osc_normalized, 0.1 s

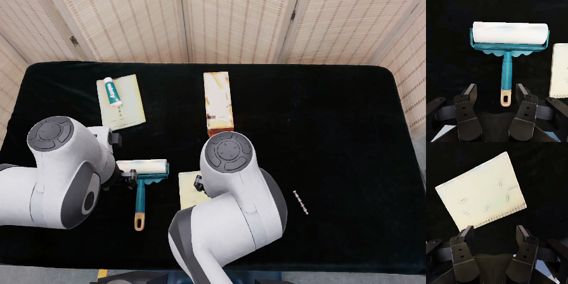R 290 -21 172, 0 0 -100, -24 -97 0, 59. L 307 259 150, -1 0 -100, 13 -99 0, 55. Camera 152 -9 867, 38 3 -92, 7 -100 -1

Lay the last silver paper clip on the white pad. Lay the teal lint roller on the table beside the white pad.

[0.000, 0.000, 0.000, 0.000, 0.000, 0.000, -0.40, 0.000, 0.000, 0.000, 0.000, 0.000, 0.000, -0.30]
